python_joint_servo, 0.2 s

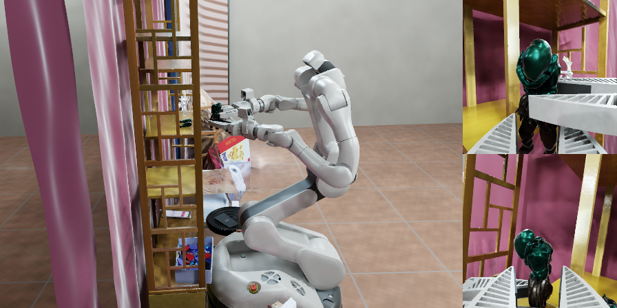R joints -130 -32 31 -156 36 -6 16, 412 -137 696, 83 55 1, 55 -83 12, 56. L joints 87 26 32 -150 -13 30 1, 427 -132 657, 72 -70 0, -70 -72 0, 51. Camera 539 1724 1172, -10 -93 -34, -99 10 0
right.servo_j([-2.263, -0.558, 0.539, -2.725, 0.631, -0.109, 0.278])
right.gripper.move(0.056)
left.servo_j([1.525, 0.453, 0.561, -2.621, -0.226, 0.526, 0.022])
left.gripper.move(0.051)

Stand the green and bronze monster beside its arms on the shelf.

right.servo_j([-2.236, -0.575, 0.527, -2.719, 0.627, -0.121, 0.266])
right.gripper.move(0.058)
left.gripper.move(0.010)
